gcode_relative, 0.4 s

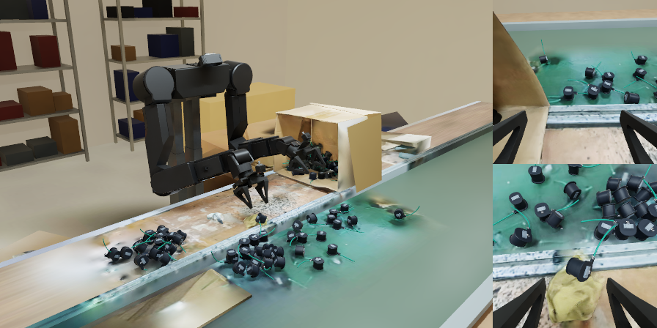R 469 -97 85, 64 -6 -76, -9 -100 0, 65. L 445 231 122, 93 1 -36, 0 -100 -2, 99. Camera 1408 -997 700, -70 63 -34, 67 74 0

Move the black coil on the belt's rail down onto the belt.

T1 G91 G1 X10.5 Y-2.4 Z-19.8 A0.1 B0.3 C-7.4 S65.9
